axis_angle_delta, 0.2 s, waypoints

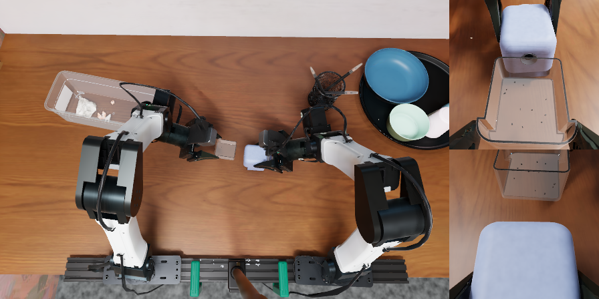R 305 -59 59, 3 82 -57, 100 -5 -2, 57. L 321 64 82, -10 -85 -51, -99 13 -1, 56. Camera 32 43 895, 33 0 -94, 1 -100 1

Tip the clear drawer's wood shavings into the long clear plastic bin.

right position: 0.0 0.0 0.0; rotation: -0.57 0.82 -0.11 0.1; gripper: 1.6
left position: -0.4 -0.8 -4.0; rotation: 0.00 0.94 0.35 2.8; gripper: 1.5
